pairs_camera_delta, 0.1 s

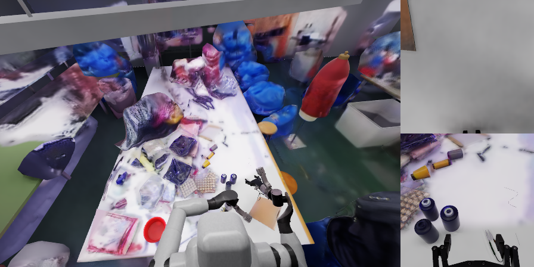R 372 331 1115, -27 -16 95, 93 -28 22, 71. L 197 588 1137, 2 70 72, -57 60 -56, 13. Camera 1247, -3 -70 -72

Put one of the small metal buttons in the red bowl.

L: position x=-1 y=-18 z=-15 rotation rx=+0.2 ry=+0.0 rz=-0.1 grip=-13
